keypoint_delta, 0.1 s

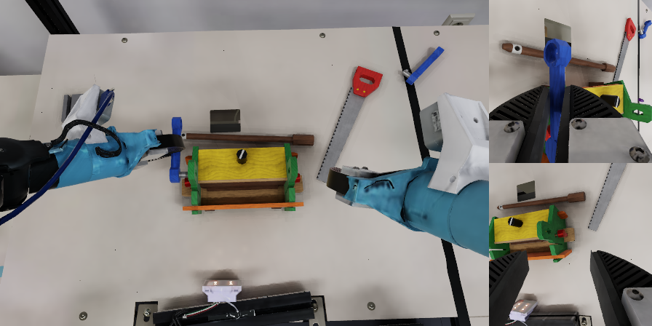R 150 410 126, -29 84 46, 94 33 -2, 60. L -115 522 217, 63 66 41, 71 -70 2, 14. Camera 619, 0 94 34, 100 0 0

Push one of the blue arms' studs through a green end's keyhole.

R500500500496499500504502500 L501498500493506500513487500
